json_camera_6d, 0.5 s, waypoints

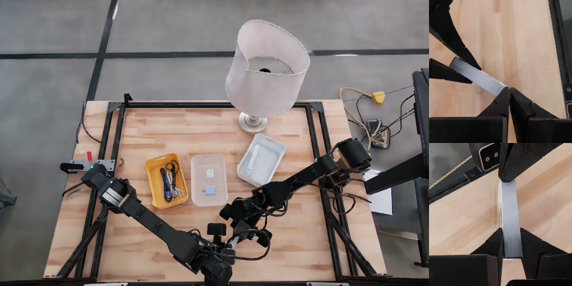R 76 336 912, -39 82 42, -82 -52 25, 12. L 41 369 870, 53 30 79, -5 94 -33, 0. Camera 1036, 0 -43 -90
{"right": {"position": [0.076, 0.336, 0.912], "rotation": [-0.418, 0.247, -0.874, -0.820, -0.518, 0.245], "gripper": 0.012}, "left": {"position": [0.041, 0.369, 0.870], "rotation": [0.847, -0.133, -0.515, -0.051, 0.944, -0.326], "gripper": 0.000}}

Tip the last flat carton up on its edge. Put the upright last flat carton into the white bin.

{"right": {"position": [0.077, 0.336, 0.912], "rotation": [-0.422, 0.251, -0.871, -0.820, -0.516, 0.248], "gripper": 0.008}, "left": {"position": [0.034, 0.362, 0.864], "rotation": [0.848, -0.130, -0.514, -0.051, 0.945, -0.323], "gripper": 0.000}}
